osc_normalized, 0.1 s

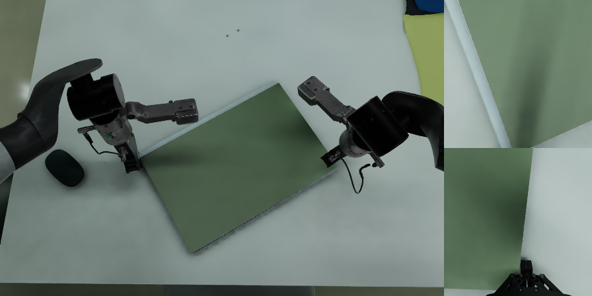R 427 -199 17, 16 4 -99, 60 -80 7, 0. L 397 226 18, -15 -7 -99, -95 -26 17, 0. Camera 138 4 864, 33 4 -94, 3 -100 -4

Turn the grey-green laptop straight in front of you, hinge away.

[-0.018, 0.001, 0.000, 0.004, 0.005, 0.005, 1.00, 0.007, 0.004, 0.001, 0.002, 0.004, 0.005, 1.00]
